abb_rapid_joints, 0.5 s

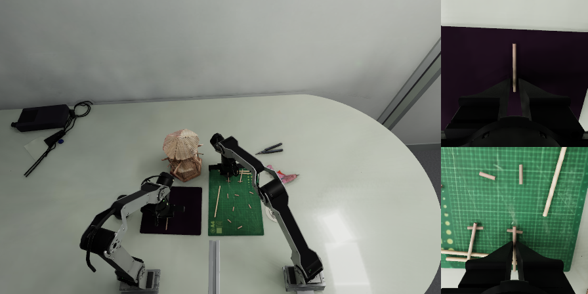R joints 31 144 119 -64 0 29, 413 -44 16, -1 0 -100, -2 100 0, 3. L joints -17 96 45 -39 0 -16, 236 216 18, 0 0 -100, 2 100 0, 12. Camera -106 -19 1015, 56 0 -83, -2 -100 -2
T_ROB_R: MoveAbsJ [31.0,144.4,119.0,-64.5,-0.1,29.4], vmax, fine, tool0;
T_ROB_R: g_MoveTo 2.8;
T_ROB_L: MoveAbsJ [-17.2,96.2,44.8,-38.7,-0.4,-16.2], vmax, fine, tool0;
T_ROB_L: g_MoveTo 11.7;

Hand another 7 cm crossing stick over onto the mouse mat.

T_ROB_R: MoveAbsJ [30.9,138.1,114.1,-63.8,-3.8,29.5], vmax, fine, tool0;
T_ROB_R: g_MoveTo 0.0;
T_ROB_L: MoveAbsJ [-16.5,92.3,48.3,-45.9,2.5,-15.6], vmax, fine, tool0;
T_ROB_L: g_MoveTo 11.9;
